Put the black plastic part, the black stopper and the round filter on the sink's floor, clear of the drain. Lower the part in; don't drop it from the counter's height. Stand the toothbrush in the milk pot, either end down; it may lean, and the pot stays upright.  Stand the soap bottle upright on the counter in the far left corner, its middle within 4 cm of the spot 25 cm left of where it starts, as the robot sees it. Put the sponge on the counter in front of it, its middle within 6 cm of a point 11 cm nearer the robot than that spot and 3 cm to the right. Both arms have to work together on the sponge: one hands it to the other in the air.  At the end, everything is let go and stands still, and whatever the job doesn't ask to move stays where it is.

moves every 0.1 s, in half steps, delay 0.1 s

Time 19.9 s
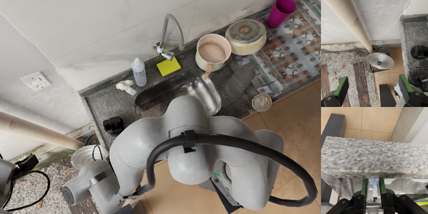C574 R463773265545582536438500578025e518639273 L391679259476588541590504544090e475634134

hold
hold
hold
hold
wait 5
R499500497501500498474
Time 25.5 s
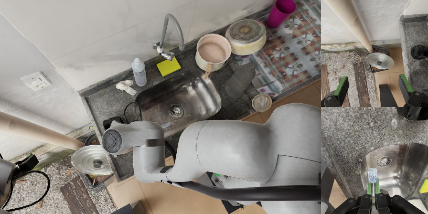C574 R487743295522595522457489589008e565609257 L391679259476588541590504544090e475634134

R541454547501504517492
R543454550500506519492
R545452550500506519492
R551450557500508521492
R541456547501504517492
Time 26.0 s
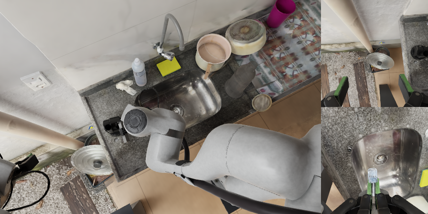C574 R496735306510598519465485592008e579608247 L391679259476588541590504544090e475634134

R543458548500504519492
R546458546498506518492
R554456555498508520492
R543464543499506516492
R547464545498504518492 L505506504
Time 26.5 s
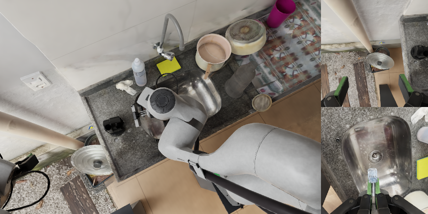C574 R505728317500598518473483595008e589610241 L391679259476588541590504544090e475634134

R551468544498506518492 L511512510496500499500
R559466553498506520492 L517518514
R549472543499506516492 L517516514
R551470544499506516492 L521520519497500497500
R553470545498506518492 L525524525496500494500
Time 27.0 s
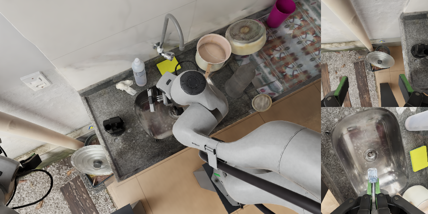C574 R514724325490598516480482596008e597612236 L393681259476589540590505543090e475633135

R561468551498508520492 L531528529496500494500
R551474544499506516492 L527522528497500495500
R553474545498506518492 L528526530496500494500
R554472547498506518492 L529528533496500494500
R562470554496506520492 L534532536495500496500
